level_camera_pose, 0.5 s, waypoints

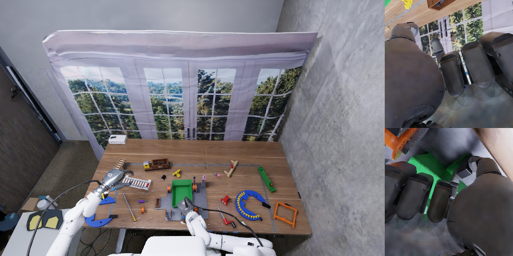R -80 1279 502, 9 100 1, 5 1 -100, 17, tips -68 -149 224, -68 -174 226, -35 -148 128, -15 -150 123, 1 -156 117. L -378 1077 635, 46 81 37, -3 -40 92, 28, tips -56 152 219, -57 189 220, -27 155 120, -5 155 118, 13 161 109. Camera 1312, -1 71 70, 100 1 0
R480820376509600501505501400017t500500500i500500500m500500500r500500500l500500500 L406769409546581537497460592028t500500500i500500500m500500500r500500500l500500500

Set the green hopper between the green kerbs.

R480820376510599500505500400031t497505502i498496501 L406769409546581537497460592029
